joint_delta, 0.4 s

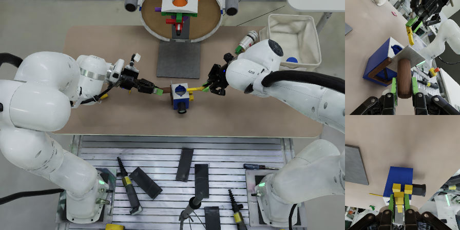R joints 41 -24 -8 -152 41 144 84, 356 -98 136, 5 54 -84, -98 -13 -14, 15. L joints -25 -2 14 -148 -80 104 97, 350 95 111, -19 -94 -27, -70 -6 71, 25. Camera -245 18 1165, 42 2 -91, 2 -100 -1

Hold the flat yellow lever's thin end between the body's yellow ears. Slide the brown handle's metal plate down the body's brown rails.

R500500500500500500500485 L500522500504492498519476
